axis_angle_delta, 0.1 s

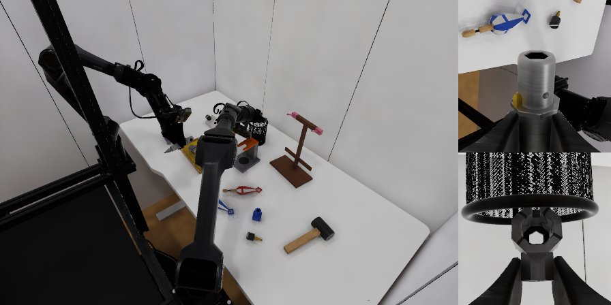R 535 95 144, 86 23 -46, -25 97 2, 20. L 160 52 202, 0 -80 -60, 13 -60 79, 18. Camera -83 -512 696, 46 59 -67, 79 -61 0

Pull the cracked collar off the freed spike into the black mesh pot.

right position: 0.0 -0.2 0.1; rotation: 0.20 0.43 -0.88 0.2; gripper: 0.0
left position: 0.0 0.0 0.0; rotation: 0.85 0.50 -0.18 0.1; gripper: 0.0
